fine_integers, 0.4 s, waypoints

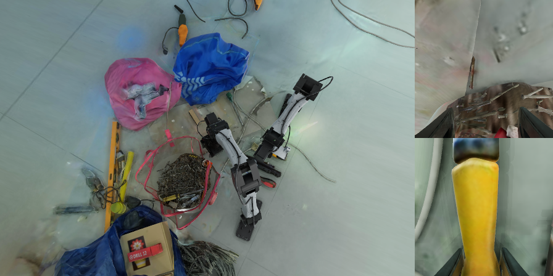R 35 -40 15, -13 -2 -99, 2 100 -3, 30. L 311 91 68, 19 29 -94, -85 53 -1, 54. Camera 195 372 1281, 11 -27 -96, -92 -39 0
3463,-4007,1464,-347,-30087,386,3024,31137,9140,6843,-13751,24666,2338,5393

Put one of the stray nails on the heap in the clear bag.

3510,-3992,1524,-354,-30090,383,0,31088,9771,4643,-13445,24282,3153,5288
